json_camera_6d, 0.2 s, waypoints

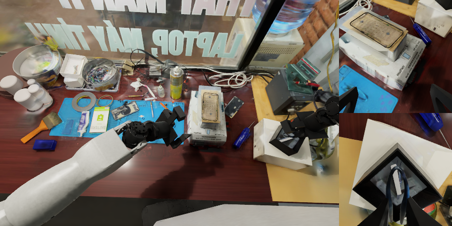R 491 82 658, -3 47 88, -10 -88 47, 20. L 49 51 646, 73 -6 68, 47 78 -42, 89. Base. Head -12 62. Camera 818, 0 -47 -88
{"right": {"position": [0.491, 0.082, 0.658], "rotation": [-0.995, 0.069, -0.074, -0.096, -0.878, 0.469], "gripper": 0.020}, "left": {"position": [0.049, 0.051, 0.646], "rotation": [0.504, -0.627, -0.594, 0.467, 0.776, -0.423], "gripper": 0.089}, "base": [0.000, 0.000, 0.000], "head": [-0.214, 1.081]}

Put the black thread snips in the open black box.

{"right": {"position": [0.497, 0.083, 0.661], "rotation": [-0.995, 0.081, -0.050, -0.095, -0.878, 0.470], "gripper": 0.000}, "left": {"position": [0.049, 0.051, 0.646], "rotation": [0.505, -0.627, -0.593, 0.467, 0.776, -0.423], "gripper": 0.090}, "base": [0.000, 0.000, -0.001], "head": [-0.214, 1.082]}
